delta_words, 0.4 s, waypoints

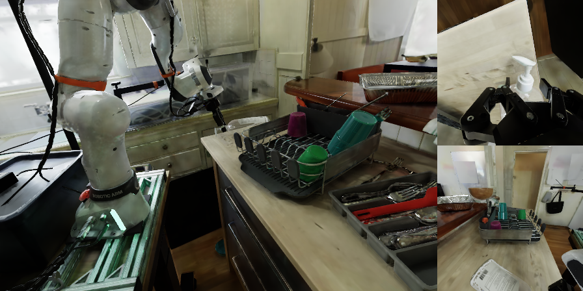R -14 391 999, 34 94 -1, 1 1 100, 58. Camera 426, -5 44 90, 99 10 0

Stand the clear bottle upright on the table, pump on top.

R right 5 down 8 tipaway 0 open 1
